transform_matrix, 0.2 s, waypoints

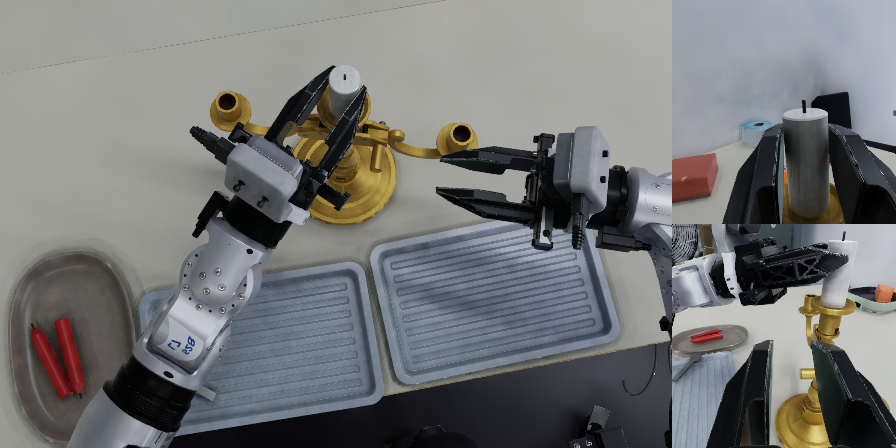R 306 -75 197, 34 94 0, 94 -34 0, 22. L 380 0 233, 67 -69 26, -71 -70 -5, 24. Camera 142 50 822, 22 -4 -97, -19 -98 0
right matrix: 0.005 0.941 0.338 0.306 -0.001 -0.338 0.941 -0.075 1.000 -0.005 -0.001 0.197; gripper: 0.022
left matrix: -0.216 -0.709 0.672 0.380 0.156 -0.704 -0.693 0.000 0.964 -0.045 0.262 0.233; gripper: 0.024

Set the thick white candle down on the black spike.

right matrix: 0.002 0.941 0.338 0.306 0.005 -0.338 0.941 -0.075 1.000 0.000 -0.006 0.197; gripper: 0.023
left matrix: -0.210 -0.705 0.677 0.380 0.154 -0.708 -0.690 -0.001 0.965 -0.041 0.257 0.233; gripper: 0.014
